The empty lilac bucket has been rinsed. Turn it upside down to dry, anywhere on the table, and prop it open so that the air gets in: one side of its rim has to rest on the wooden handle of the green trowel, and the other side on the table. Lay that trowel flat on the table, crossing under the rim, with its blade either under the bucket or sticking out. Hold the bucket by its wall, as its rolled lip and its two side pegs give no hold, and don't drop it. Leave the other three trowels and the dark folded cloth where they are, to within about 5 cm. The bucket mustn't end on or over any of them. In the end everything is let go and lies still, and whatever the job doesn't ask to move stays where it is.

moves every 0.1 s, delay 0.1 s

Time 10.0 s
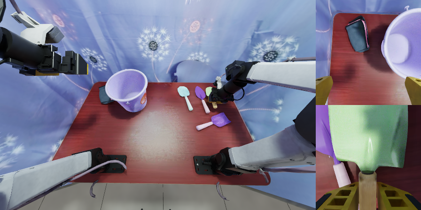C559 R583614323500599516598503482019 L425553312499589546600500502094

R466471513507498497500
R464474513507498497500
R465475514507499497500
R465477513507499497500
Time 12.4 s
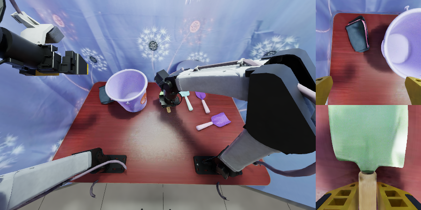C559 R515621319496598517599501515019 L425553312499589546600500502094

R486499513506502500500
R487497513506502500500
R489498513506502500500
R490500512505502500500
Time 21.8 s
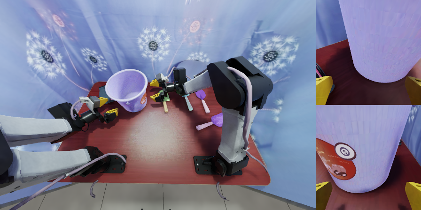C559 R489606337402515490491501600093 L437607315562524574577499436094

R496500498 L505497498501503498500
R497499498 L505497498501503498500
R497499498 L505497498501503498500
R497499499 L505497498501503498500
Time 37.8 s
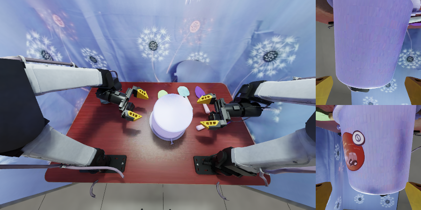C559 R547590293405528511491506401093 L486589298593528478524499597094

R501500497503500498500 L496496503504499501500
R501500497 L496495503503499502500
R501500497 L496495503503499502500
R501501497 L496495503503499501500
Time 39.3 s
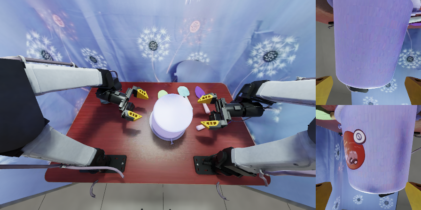C559 R547590293405529512491509401093 L486589298593528478524499597094

R500502497 L496495503503499501500
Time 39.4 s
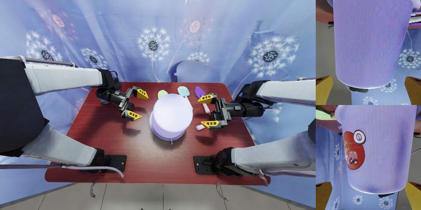C559 R547590292405529512491509401093 L486589298593528478523499597094

done
